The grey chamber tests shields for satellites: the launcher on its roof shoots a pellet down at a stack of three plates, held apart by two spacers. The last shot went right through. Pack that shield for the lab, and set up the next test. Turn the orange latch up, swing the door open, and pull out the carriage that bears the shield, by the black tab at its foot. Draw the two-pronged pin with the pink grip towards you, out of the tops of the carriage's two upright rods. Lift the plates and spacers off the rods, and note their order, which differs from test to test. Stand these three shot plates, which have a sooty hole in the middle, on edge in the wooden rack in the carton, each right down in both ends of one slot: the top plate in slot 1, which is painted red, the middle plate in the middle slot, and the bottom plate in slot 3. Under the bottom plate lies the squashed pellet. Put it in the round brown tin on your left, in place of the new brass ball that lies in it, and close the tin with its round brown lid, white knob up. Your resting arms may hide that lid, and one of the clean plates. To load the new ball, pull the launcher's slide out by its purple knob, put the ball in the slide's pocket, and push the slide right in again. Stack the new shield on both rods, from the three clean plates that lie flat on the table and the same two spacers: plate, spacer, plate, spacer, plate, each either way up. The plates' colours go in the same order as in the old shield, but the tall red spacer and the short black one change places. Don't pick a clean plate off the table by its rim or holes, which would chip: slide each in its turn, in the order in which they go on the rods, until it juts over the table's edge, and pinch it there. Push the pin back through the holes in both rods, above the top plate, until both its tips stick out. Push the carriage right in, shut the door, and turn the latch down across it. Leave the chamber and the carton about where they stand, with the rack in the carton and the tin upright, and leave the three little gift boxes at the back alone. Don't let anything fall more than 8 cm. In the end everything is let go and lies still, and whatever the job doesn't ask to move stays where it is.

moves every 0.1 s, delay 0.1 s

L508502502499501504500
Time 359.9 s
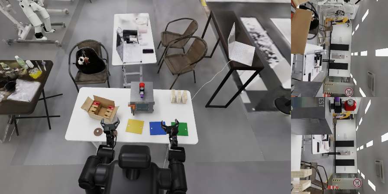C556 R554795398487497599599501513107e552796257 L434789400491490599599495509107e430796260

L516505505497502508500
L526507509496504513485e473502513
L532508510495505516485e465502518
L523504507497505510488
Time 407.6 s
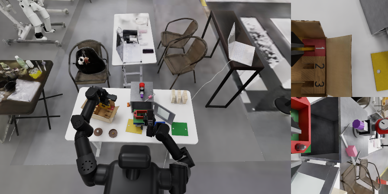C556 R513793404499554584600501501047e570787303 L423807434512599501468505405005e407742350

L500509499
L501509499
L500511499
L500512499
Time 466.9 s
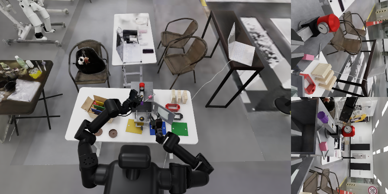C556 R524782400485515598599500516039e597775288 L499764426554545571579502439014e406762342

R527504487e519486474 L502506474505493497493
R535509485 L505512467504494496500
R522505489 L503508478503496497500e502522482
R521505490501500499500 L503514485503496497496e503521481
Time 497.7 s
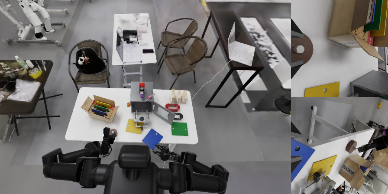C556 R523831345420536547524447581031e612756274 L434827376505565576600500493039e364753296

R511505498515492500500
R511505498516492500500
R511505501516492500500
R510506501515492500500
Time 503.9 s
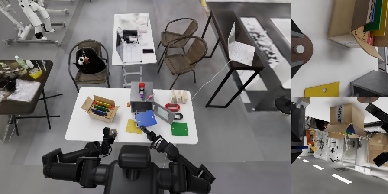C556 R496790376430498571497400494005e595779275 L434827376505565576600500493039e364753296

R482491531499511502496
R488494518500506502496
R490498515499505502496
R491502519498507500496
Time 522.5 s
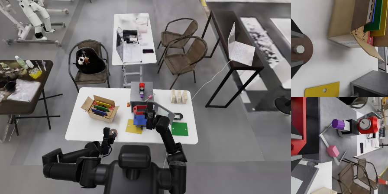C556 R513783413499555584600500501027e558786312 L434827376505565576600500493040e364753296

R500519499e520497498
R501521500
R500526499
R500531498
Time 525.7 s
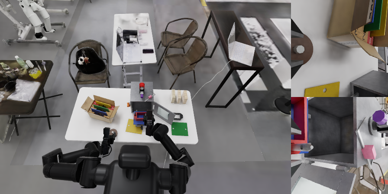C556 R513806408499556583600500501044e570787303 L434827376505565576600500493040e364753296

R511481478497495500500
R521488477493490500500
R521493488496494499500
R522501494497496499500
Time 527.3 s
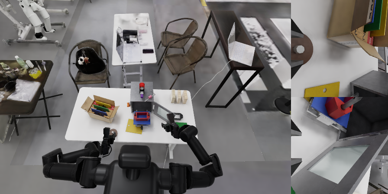C556 R549811391473574562594505534039e605766288 L434827376505565576600500493040e364753296

R528514495495494500494
R537516497494494499495
R524510498496496499500
R524510499497496499500
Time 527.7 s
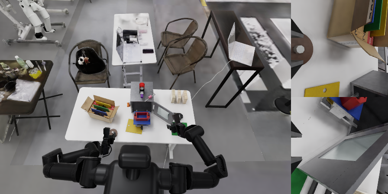C556 R559816389468578555591508541033e609760286 L434827376505565576600500493040e364753296

R528513499496494500500
R536516499494494499500
R523510500496496499500
R523509502497496499500
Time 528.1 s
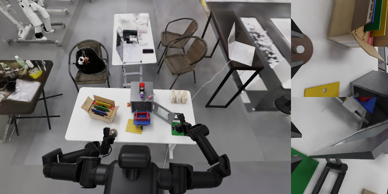C556 R570821388464581547587511548033e612755287 L434827376505565576600500493040e364753296

R527513502496494500500
R535515503495494499500
R522510502497496500500
R521510503497497500500
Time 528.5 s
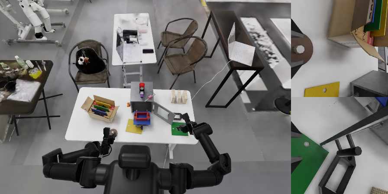C556 R581826388460583539582514555033e612753290 L434827376505565576600500493040e364753296

R522513503496495500500
R522513504496495499500
R517510503497496499500
R513507503498497500500
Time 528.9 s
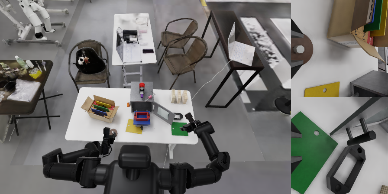C556 R589831389458585531578516560033e611754294 L434827376505565576600500493040e364753296

R509507502498498500500
R507507501498498500500
R505506501
R505505501499498500500
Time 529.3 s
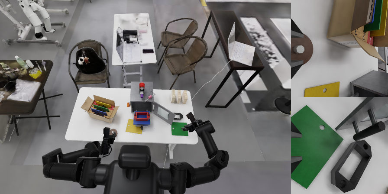C556 R593833389457586528576518562033e609754297 L434827376505565576600500493040e364753296

R504505500498498500500
R505505501498498500500
R505505501
R503503501
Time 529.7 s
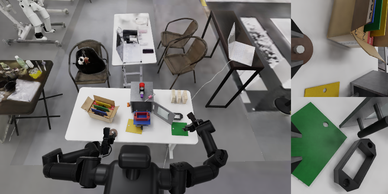C556 R596835390456587525575519564033e608755299 L434827376505565576600500493040e364753296

hold
hold
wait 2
R499507500
R499513501
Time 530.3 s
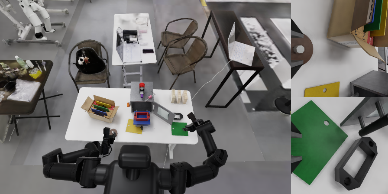C556 R596836390456587525574519564033e608756299 L434827376505565576600500493040e364753296

R499514500
R500512499
R500507497
R500505494
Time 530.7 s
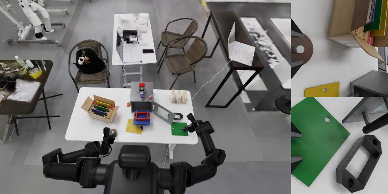C556 R596841390456587525574519564033e606757300 L434827376505565576600500493040e364753296

R500502487
R501500481
R502501475
R502502472
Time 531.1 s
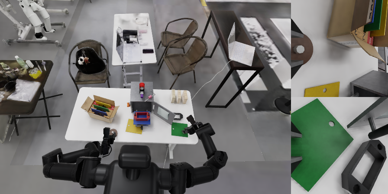C556 R595841385456586525574519564033e609756296 L434827376505565576600500493040e364753296

R502502470
R501502471
R501502471
R501502471
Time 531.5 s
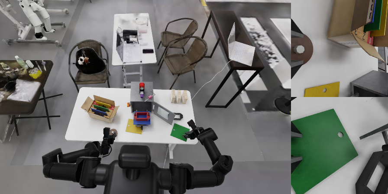C556 R595841374456586525574519564033e613751287 L434827376505565576600500493040e364753296

R501501470
R501501470
R501502481
R501502483
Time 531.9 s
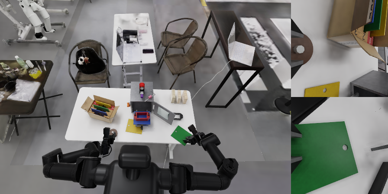C556 R595841364456586525574519564033e617744280 L434827376505565576600500493040e364753296

R500500483
R502501481
R501502488
R501502490
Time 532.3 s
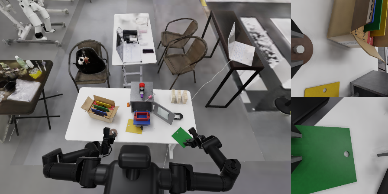C556 R595841358456586525574519564033e618739278 L434827376505565576600500493040e364753296

R500501490
R501501489
R501501490
R501501490
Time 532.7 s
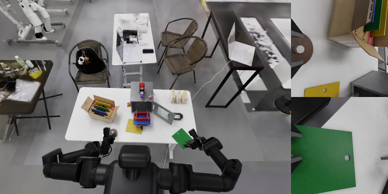C556 R595841355456586525574519564033e619737277 L434827376505565576600500493040e364753296

R500501490
R500502491
R500502494
R501501497
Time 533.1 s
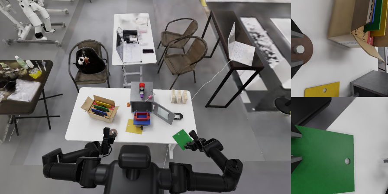C556 R595841353456586525574519564033e619734276 L434827376505565576600500493040e364753296

R501500498
hold
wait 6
R500492501
R499483502
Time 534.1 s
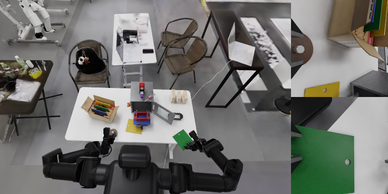C556 R595841352456587524574520564033e619733276 L434827376505565576600500493040e364753296

R500482503504498496500
R500486502508497493500
R496491495511497491500
R495493490513497490500
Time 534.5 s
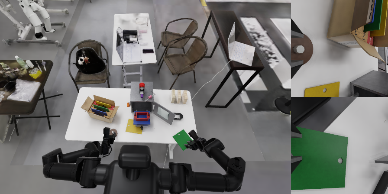C556 R595835353462587531574508567033e620725276 L434827376505565576600500493040e364753296

R493496485512497490500
R493499484512497489500
R491500484512497489500
R491501484512498490500
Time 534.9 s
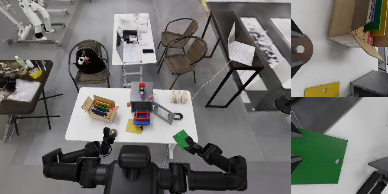C556 R593833349477585548571481568033e620715276 L434827376505565576600500493040e364753296

R491501485512498490495
R491502485512497490495
R491502486513497490500
R492504486513498490500
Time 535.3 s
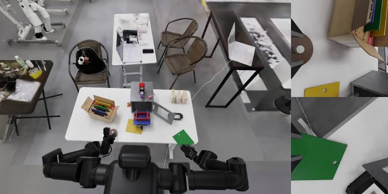C556 R590832345489576564563456564029e620715275 L434827376505565576600500493040e364753296

R491506486512499490500
R491507488512499490500
R491507490513498490500
R492508490513498490500
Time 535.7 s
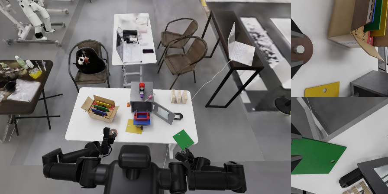C556 R588834341499563578552434554029e620722274 L434827376505565576600500493040e364753296

R493510491513499490500
R494511492513499490500
R494511494513499489500
R495511495513499489500
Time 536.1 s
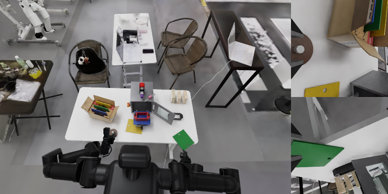C556 R585836338506545589538417540029e619736270 L434827376505565576600500493040e364753296

R495511496513499489500
R497511497513499489500
R498511500513499489500
R500510502513499488500
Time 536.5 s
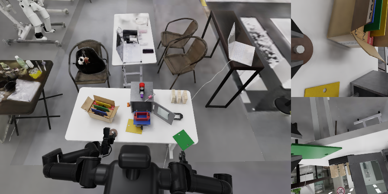C556 R583840337511525596522405522029e614751265 L434827376505565576600500493040e364753296

R501507505511499490500
R502506506509500492500
R503504507508500492500
R502503505505500496500
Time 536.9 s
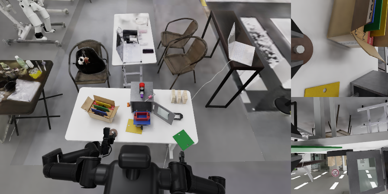C556 R584843338512509599507401508029e609761263 L434827376505565576600500493040e364753296

R502501506504499497500e493509494
R502501507506499495500e491511494
R504502504504501496500
R502501502
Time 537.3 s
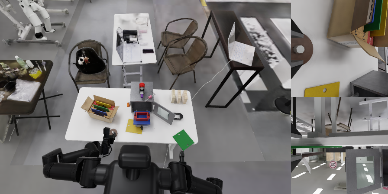C556 R585843340511502599501400502029e606765262 L434827376505565576600500493040e364753296

R500499503
R500499502
R500499502
R500499502
R500499502
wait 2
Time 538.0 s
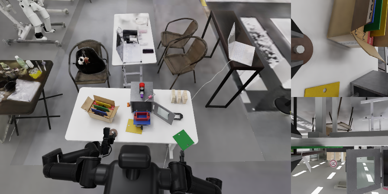C556 R585843340512501599500400501029e605766262 L434827376505565576600500493040e364753296

hold
R503500506
R505499511500501500500
R507498514
R508499513
R508500513
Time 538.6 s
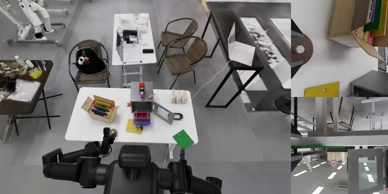C556 R587843345512501599500400501029e605766263 L434827376505565576600500493040e364753296

R508500513
R505500507500500501471
R502500502500500501471
R501500500500500500483
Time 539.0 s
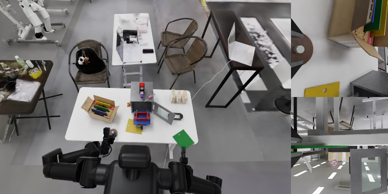C556 R589843348512501599501400500011e606766265 L434827376505565576600500493040e364753296

hold
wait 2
R501493500
R500485500
R499481500e508487494
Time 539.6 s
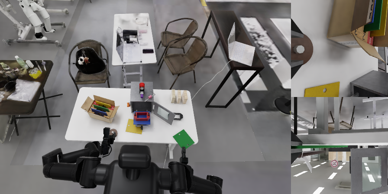C556 R590841348513501599500400501005e607765264 L434827376505565576600500493040e364753296

R499481499e507487494
R500489498
R500496499
hold
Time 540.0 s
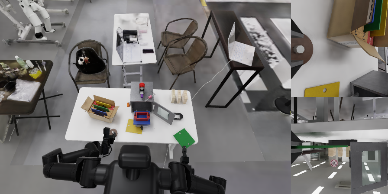C556 R590836348512501599500400501005e609760263 L434827376505565576600500493040e364753296

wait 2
R491491501501497500496
R482483501501494500496
R471475502501490501496
R463469502502487501496
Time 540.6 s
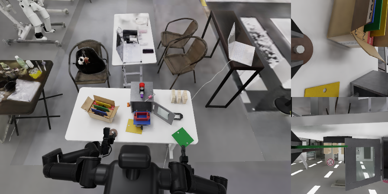C556 R585831349506500600500400500005e611758264 L434827376505565576600500493040e364753296

R461465505502486501496
R461463508502486501496
R462462514503486501496
R463463518503487501496
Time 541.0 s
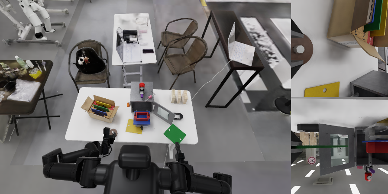C556 R569817352486497599502400497005e615750266 L434827376505565576600500493040e364753296

R464464522503487501496
R465464525502487501496
R466464528503488500496
R466464530503488500496
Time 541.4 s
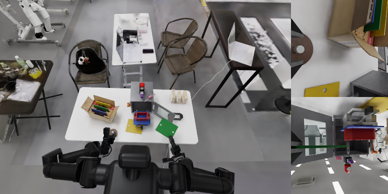C556 R554804361467496594503400496005e617745270 L434827376505565576600500493040e364753296

R470471527502489501496
R474476524503491501496
R475480522502491500496
R474482522501491500496
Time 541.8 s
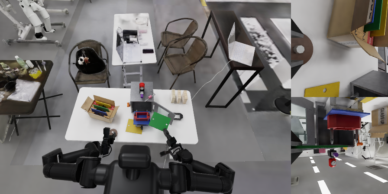C556 R542794372453494588504400495005e616746274 L434827376505565576600500493040e364753296

R474483524501491500496
R474485523501491500496
R474487524501492500496e490522512
R473490525501492500496e487525514
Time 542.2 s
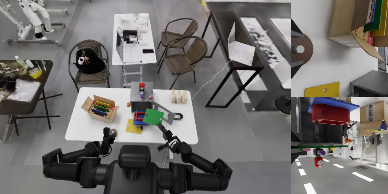C556 R531789381442495581503400497005e614751279 L434827376505565576600500493040e364753296

R473492524501491500496
R475495523500491499496
R479498520500493499496
R483500516500494499496
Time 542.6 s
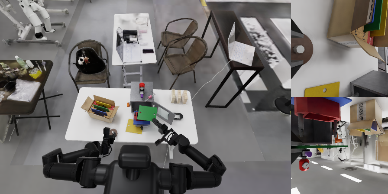C556 R521788390432497573503400498005e609760286 L434827376505565576600500493040e364753296

R485501512500495499496
R488500510500496499496
R492500506
R494501505500497500496
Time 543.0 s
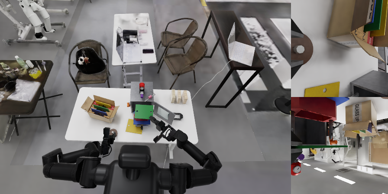C556 R516788395427499569501400499005e606764292 L434827376505565576600500493040e364753296

R494503503500496500496
R494503504500497500496
R494503504499498500496
R494503504499497499496
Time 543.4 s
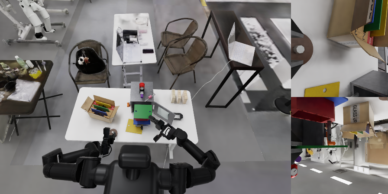C556 R514790396425499566501400500005e604765294 L434827376505565576600500493040e364753296

R494503504500497499496
R496501503
R497500501
hold
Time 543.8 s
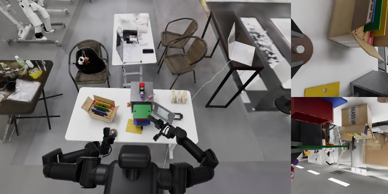C556 R513791398423500564500400500005e603765296 L434827376505565576600500493040e364753296

R498499500
R498499499
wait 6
R500505500
R500510500
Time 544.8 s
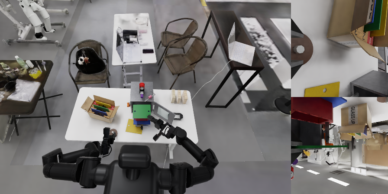C556 R512791398423500563500400500005e602766297 L434827376505565576600500493040e364753296

R501514500
R501515500
R501519500
R501521500
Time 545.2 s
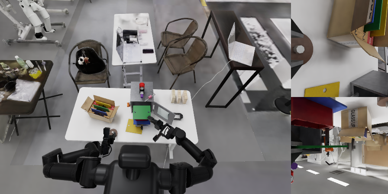C556 R512796398423500563500400500005e601767297 L434827376505565576600500493040e364753296

R500514499
R500512499
R500513499
R500514499
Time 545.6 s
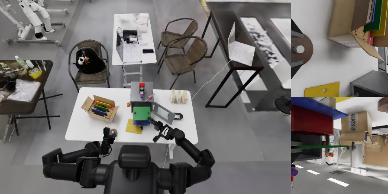C556 R512801398423500563500400500005e599769298 L434827376505565576600500493040e364753296

R500512499
R500510499
R500506499
R500506499
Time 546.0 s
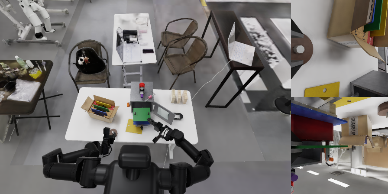C556 R512805398423500563500400500005e598770298 L434827376505565576600500493040e364753296

R501508499
R500509499
R500507499
R500504499
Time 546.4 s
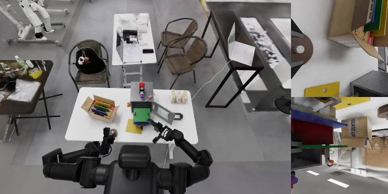C556 R512808398423500563500400500005e597771299 L434827376505565576600500493040e364753296

R500502499
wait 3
R500501499500500500514
R500501500500500500512
R500501500500500500509
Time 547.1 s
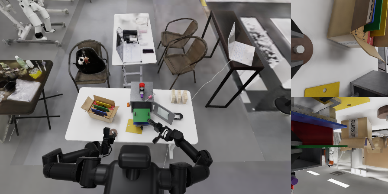C556 R512808398423500563500400500010e597771299 L434827376505565576600500493040e364753296

hold
hold
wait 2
R506500490
R511500480
